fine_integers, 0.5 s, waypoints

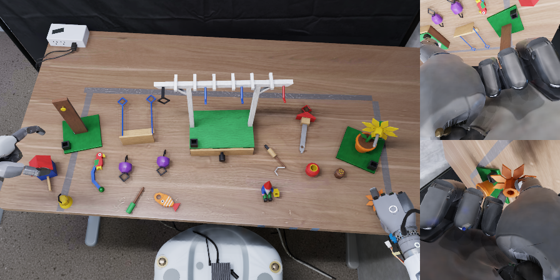R 363 -455 73, 47 -25 -85, -88 -13 -45, 20, tips -44 -151 233, -42 -179 234, -20 -146 137, 1 -146 132, 19 -154 122. L 370 471 279, 16 -51 -85, 93 37 -5, 96, tips -48 118 233, -51 231 232, -8 146 136, 12 148 131, 31 153 121. Camera 26 25 1133, 43 2 -90, 5 -100 0
36279,-45456,7281,-21142,19721,-8094,2040,-4430,-15136,23304,-4207,-17883,23393,-2034,-14567,13707,64,-14623,13162,1946,-15369,12200,37000,47085,27948,14851,22156,-4799,9589,-4826,11771,23333,-5086,23088,23157,-785,14615,13612,1244,14783,13056,3100,15346,12071

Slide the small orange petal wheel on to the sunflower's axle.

40754,-42992,11739,-21605,14145,-15127,0,-4430,-15134,23305,-4202,-17869,23389,-2033,-14567,13707,64,-14623,13162,1946,-15369,12200,37003,47086,27950,14851,22155,-4800,9600,-4828,11766,23331,-5087,23090,23156,-787,14618,13608,1246,14780,13060,3100,15346,12071
